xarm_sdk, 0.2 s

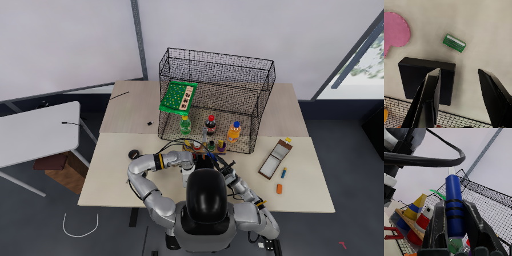R 242 -49 208, 60 66 44, 38 -73 57, 16. L 217 49 92, 3 -12 -99, -3 99 -13, 38. Camera -150 38 1027, 55 1 -83, 0 -100 -1
right.set_servo_cartesian([241.7, -49.4, 208.4, 52.3, -43.7, 165.8])
right.set_gripper_position(170)
left.set_servo_cartesian([217.2, 49.1, 91.9, -172.8, 1.2, -178.1])
left.set_gripper_position(390)

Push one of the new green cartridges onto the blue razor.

right.set_servo_cartesian([241.6, -49.3, 208.5, 52.4, -43.7, 165.7])
right.set_gripper_position(0)
left.set_servo_cartesian([215.6, 41.7, 61.7, -178.3, 0.6, -196.9])
left.set_gripper_position(397)
